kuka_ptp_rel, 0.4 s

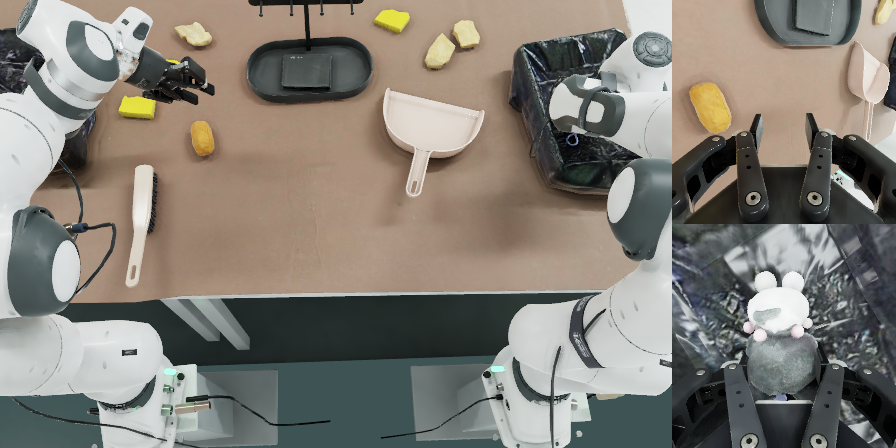R joints -17 4 0 -136 -2 156 5, 547 -560 48, 26 -8 -96, -32 -95 -1, 55. L joints -1 -7 -5 -129 -47 122 21, 523 259 171, 10 -61 -79, 2 -79 61, 47. Camera -143 7 1163, 36 -1 -93, -2 -100 1

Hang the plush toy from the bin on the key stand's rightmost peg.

R: PTP_REL {A1 0.11, A2 -7.03, A3 0.10, A4 3.88, A5 0.12, A6 -10.95, A7 -0.24}
R: GRIP(15.6)
L: GRIP(46.4)
